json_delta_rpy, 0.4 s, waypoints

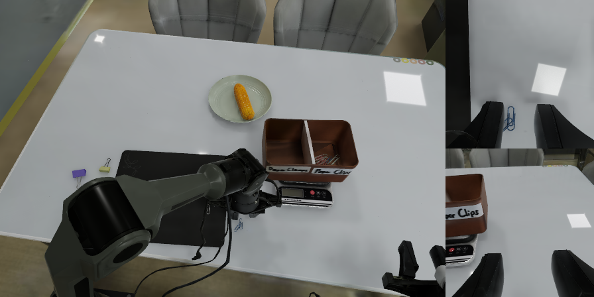R 191 -289 177, 95 0 -32, 1 -100 3, 36. L 263 30 33, 2 -4 -100, 13 -99 5, 21. Camera 4 35 733, 52 9 -85, 18 -98 0

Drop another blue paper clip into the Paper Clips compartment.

{"right": {"position": {"x": 0.0, "y": 0.0, "z": 0.1}}, "left": {"position": {"x": -3.6, "y": 3.6, "z": -13.0}, "rotation": {"roll": 1.3, "pitch": 1.1, "yaw": -0.1}, "grip": 0.25}}
